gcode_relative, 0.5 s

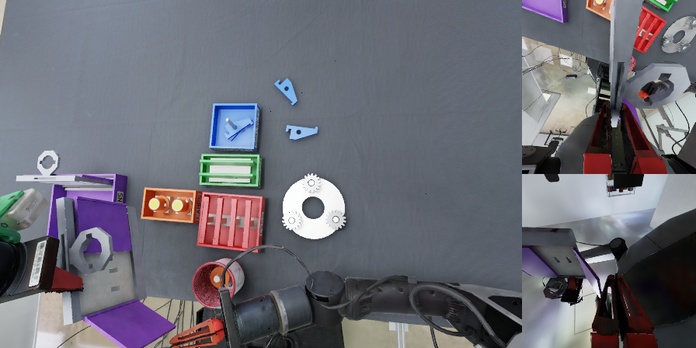R 113 -15 262, -21 89 41, -96 -26 6, 0. L 208 87 365, -32 -9 -94, 27 -96 0, 12. Camera 297 -210 676, 13 19 -97, 1 -98 -19

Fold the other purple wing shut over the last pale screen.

T1 G91 G1 X20.9 Y18.6 Z15.7 A0.0 B-0.1 C-0.1 S0.0
T2 G91 G1 X0.0 Y0.0 Z0.0 A0.0 B0.0 C0.0 S0.0
